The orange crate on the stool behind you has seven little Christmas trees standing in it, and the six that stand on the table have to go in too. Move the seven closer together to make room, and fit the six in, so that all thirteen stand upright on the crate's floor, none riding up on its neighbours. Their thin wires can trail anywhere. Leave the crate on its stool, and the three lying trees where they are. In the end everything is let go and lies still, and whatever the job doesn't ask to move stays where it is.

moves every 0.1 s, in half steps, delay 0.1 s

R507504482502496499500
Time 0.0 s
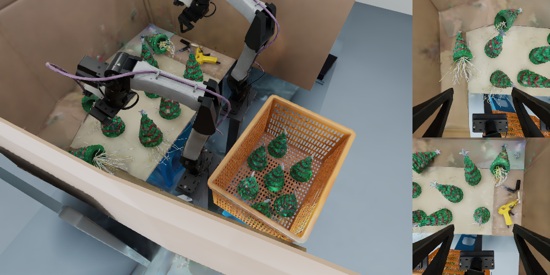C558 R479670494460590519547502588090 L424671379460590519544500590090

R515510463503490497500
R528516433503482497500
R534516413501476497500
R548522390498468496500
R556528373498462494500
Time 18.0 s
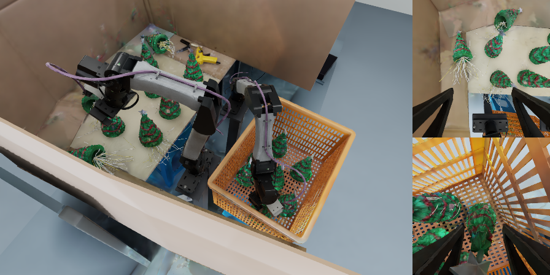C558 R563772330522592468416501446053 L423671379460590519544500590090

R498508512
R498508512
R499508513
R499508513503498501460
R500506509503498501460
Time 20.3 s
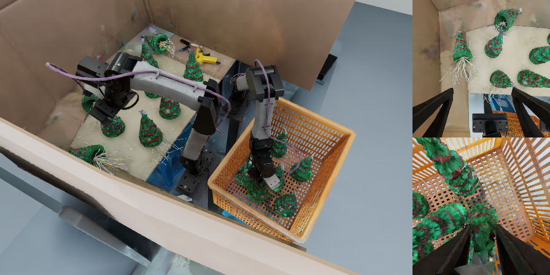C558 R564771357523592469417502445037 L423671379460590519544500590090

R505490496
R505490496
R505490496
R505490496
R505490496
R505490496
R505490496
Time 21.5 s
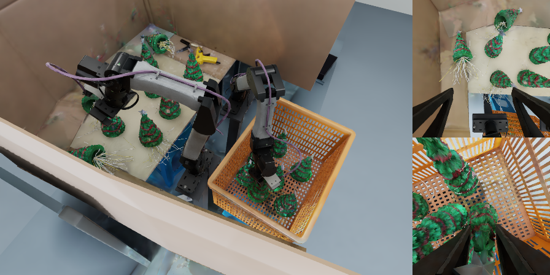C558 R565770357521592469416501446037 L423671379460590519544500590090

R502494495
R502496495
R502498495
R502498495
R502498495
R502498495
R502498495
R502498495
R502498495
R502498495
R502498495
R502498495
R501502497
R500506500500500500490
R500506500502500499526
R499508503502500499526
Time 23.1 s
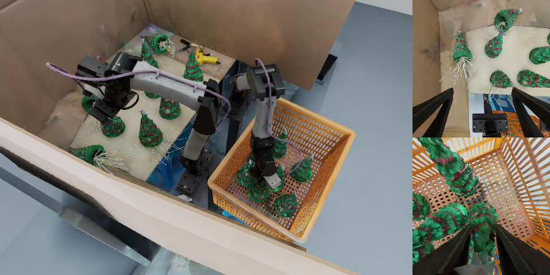C558 R565770357522592468416501446039 L423671379460590519544500590090

R499508503503500501523
R497508503
R496510506
R494510507
R494494516508502503500
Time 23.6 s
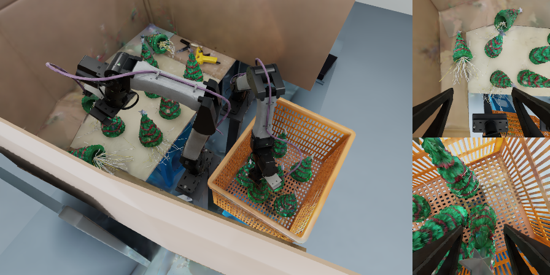C558 R566769356523592467416502446061 L423671379460590519544500590090

R491476524511502504500
R491448526511502506500
R492426523511502504500
R494410520511502504500
R494406522511502504500
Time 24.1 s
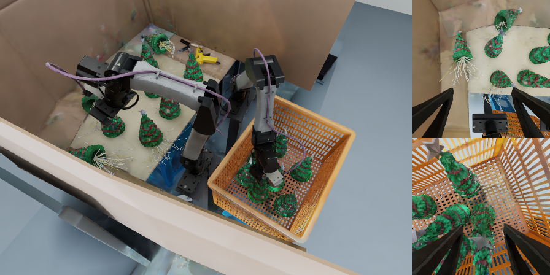C558 R565758357523592469416502446061 L423671379460590519544500590090

R499406518508502503500
R505412515504502500500
R521434517500502500500
R534452518497502497500
R562476528493498494500
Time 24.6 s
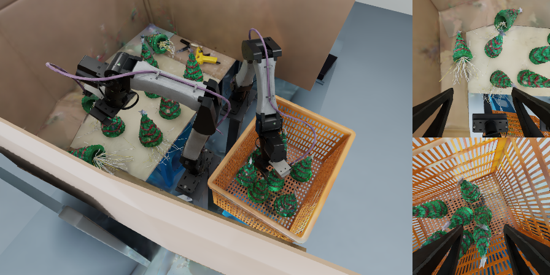C558 R569739356525590464417501444061 L423671379460590519544500590090

R579492536489498494500
R603514551485494491500
R619524558482494488500
R628530558480492485500
R630528555478494484500
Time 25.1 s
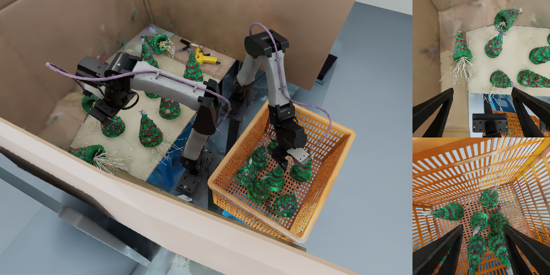C558 R592740369535586462424502435061 L423671379460590519544500590090

R621532548480494485500
R610542548484496487500
R586546543490498491500
R569542538491500495500
R545536528495502498500
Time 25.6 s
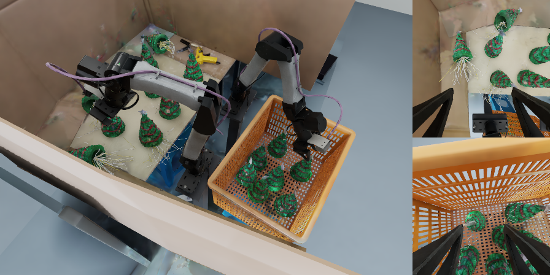C558 R617746382547579461434503425061 L423671379460590519544500590090

R530536524496502500500
R513526510
R502520499496506502500
R492516492497508503500
R491516493499506503500
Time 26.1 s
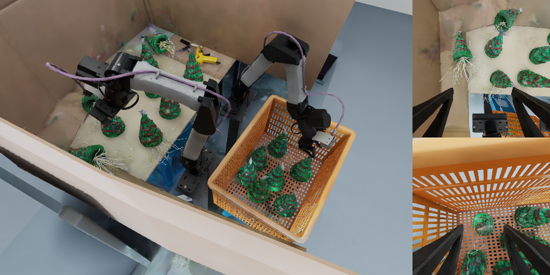C558 R622748385549578461435502424061 L423671379460590519544500590090

R491516493499506503500
R491516495499506503500
R491516495499506503500
R492510497
R493506499
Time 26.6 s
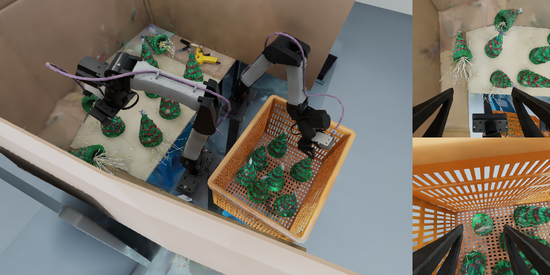C558 R621750385547578459434501425061 L423671379460590519544500590090

R494504501
R494504502
R497504503
R497502503
hold
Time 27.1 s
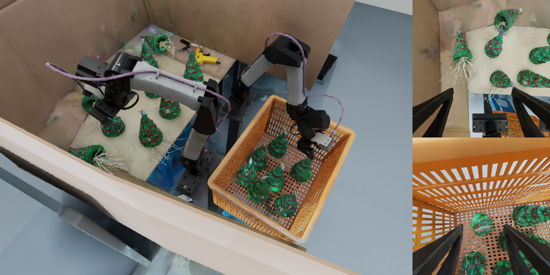C558 R621750384547578459433501426062 L423671379460590519544500590090

hold
hold
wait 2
R510516493498500496500
R521534489496500495500
R523564488496500495500
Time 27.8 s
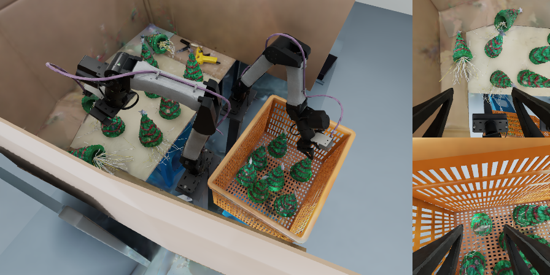C558 R621753385547578459433501426062 L423671379460590519544500590090

R522578486495500493500
R524566485494498492500
R527550486494498492500
R526526484494498492500
R525514487495498493500
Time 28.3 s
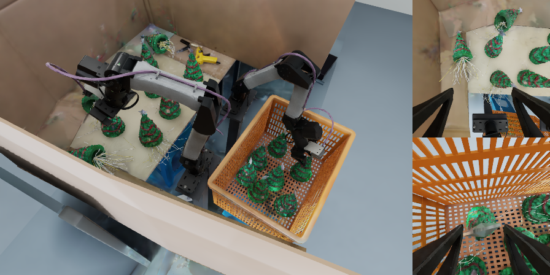C558 R619770386544581461433501426062 L423671379460590519544500590090

R521502489495498493490
R518496492496498495490
R517494493496498495494
R517494493
R515494494
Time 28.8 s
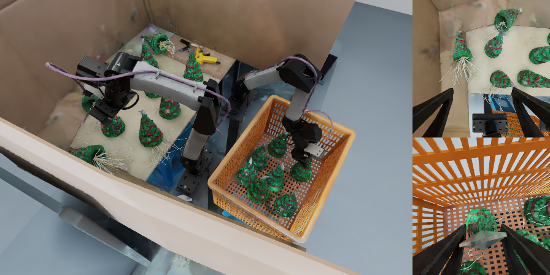C558 R620772385545580460433501426052 L423671379460590519544500590090

R513496494
R512496497499498498460
R508498499499498498460
R504500500500500500467
R492502497499502503468
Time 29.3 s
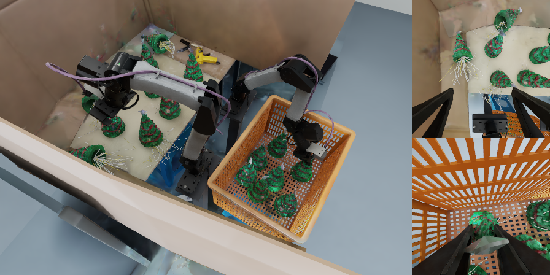C558 R623771385548578460434502425033 L423671379460590519544500590090

R494502496499502503468
R494502496499502503468
R500484491496502500490
R508466483494504496490
R499454477495514498490
R490444467496524500490
R483442451495542498490
R484442437492552492490
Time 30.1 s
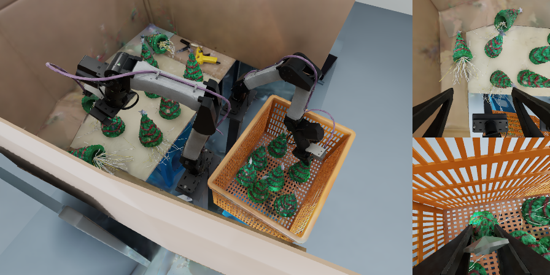C558 R620769383540581457428499431033 L423671379460590519544500590090

R485452430492560491490
R482458427491564489490
R479460426492564491490
R474466429492564492490
R471474434495560493490
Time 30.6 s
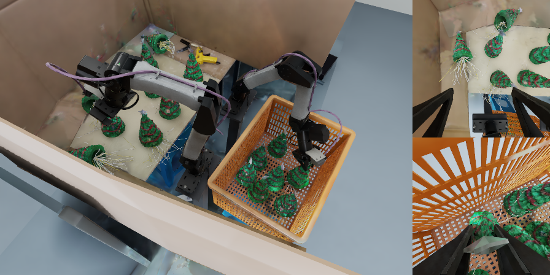C558 R616766372523579443409497459033 L423671379460590519544500590090

R470480441496556495490
R472490451498548494490
R475494458498542496490
R482496464496534495490
R490496467496528495490
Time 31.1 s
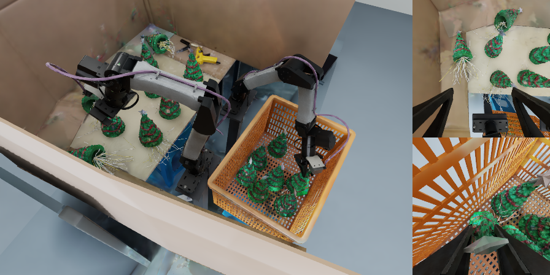C558 R612765364509578438401498483033 L423671379460590519544500590090

R489510479498520496490
R487524490503514497490
R489518494503510497490
R492506492500508496490
R500490491498506494490
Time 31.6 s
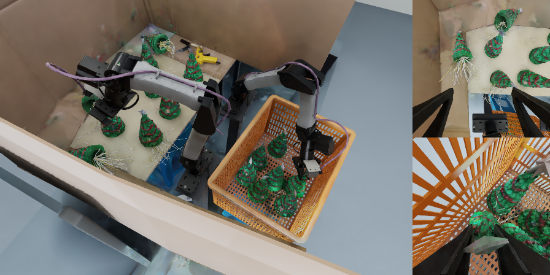C558 R610770363503579439400498492033 L423671379460590519544500590090

R502490490498504494490
R502490490498504496490
R502490490498504496490
R502490490
R503490492
